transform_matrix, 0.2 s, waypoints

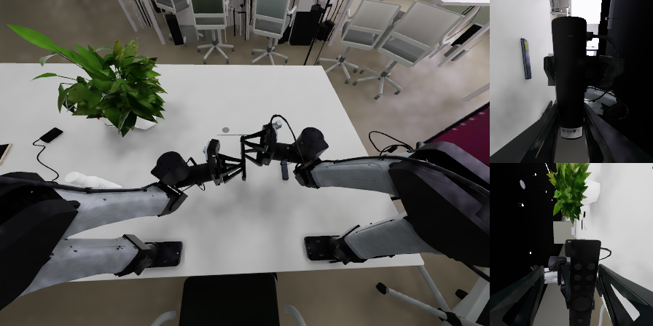R 301 -7 190, 18 98 2, 4 1 -100, 79. L 243 8 174, 21 -98 -1, 2 -1 100, 35. Camera 61 8 564, 44 -3 -90, -3 -100 2
right matrix: 0.983 0.037 0.179 0.301 -0.179 0.009 0.984 -0.007 0.035 -0.999 0.016 0.190; gripper: 0.079
left matrix: 0.978 0.017 0.209 0.243 0.209 -0.008 -0.978 0.008 -0.015 1.000 -0.011 0.174; gripper: 0.035

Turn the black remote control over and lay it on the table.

right matrix: 0.980 0.001 0.198 0.304 -0.198 0.000 0.980 -0.006 0.001 -1.000 0.000 0.180; gripper: 0.078
left matrix: 0.976 0.009 0.217 0.246 0.217 -0.010 -0.976 0.010 -0.007 1.000 -0.012 0.176; gripper: 0.000
